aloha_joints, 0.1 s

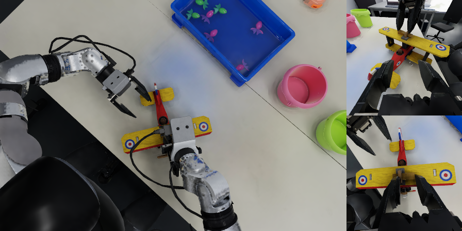R joints -51 -50 32 -26 96 72 -25, 235 -36 116, 24 54 -81, 80 -58 -15, 34. L joints -45 62 -69 17 -52 -30 -56, 234 76 96, -3 -94 -34, -100 2 1, 49. Camera 192 -68 905, 10 8 -99, 65 -76 0
[-0.793, 1.084, -1.199, 0.301, -0.912, -0.522, -0.977, 0.59, -0.883, -0.877, 0.567, -0.460, 1.669, 1.263, -0.438, 0.41]

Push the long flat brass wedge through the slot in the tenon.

[-0.793, 1.084, -1.199, 0.301, -0.912, -0.522, -0.977, 0.60, -0.876, -0.876, 0.561, -0.460, 1.655, 1.269, -0.426, 0.66]
